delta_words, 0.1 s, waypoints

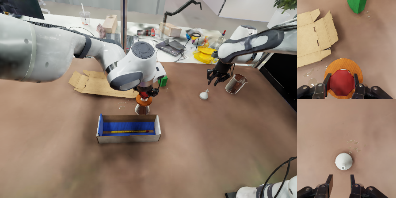R 479 584 662, 1 100 1, 99 -1 -15, 35. L 55 569 507, 11 94 33, 94 0 -34, 44. Camera 717, 10 76 64, 99 -13 0

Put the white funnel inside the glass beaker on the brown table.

R down 1 away 1 tipaway 0 open 1 L left 3 near 1 ccw 1 open 20
